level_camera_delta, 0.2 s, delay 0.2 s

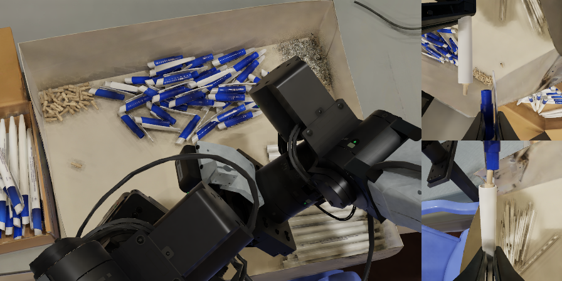R -13 730 113, -77 51 -39, -19 41 89, 8. L -84 672 118, -13 87 47, -62 30 -72, 12. Camera 856, 0 96 29, 100 0 0

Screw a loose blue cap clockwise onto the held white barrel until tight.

R499500501501500500492 L499483501504500496488
